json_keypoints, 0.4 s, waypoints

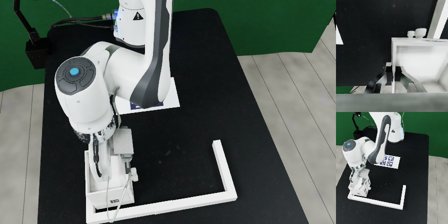R 506 -147 124, 0 0 -100, 100 -1 0, 4. Camera 853 -56 776, -54 11 -83, 19 98 0
{"arm": {"points": [506.4, -147.0, 243.9, 494.0, -146.6, 123.9, 517.9, -146.9, 123.8]}}

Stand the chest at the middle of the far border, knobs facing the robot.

{"arm": {"points": [491.5, -120.9, 270.0, 481.9, -124.7, 150.1, 500.7, -118.1, 150.0]}}
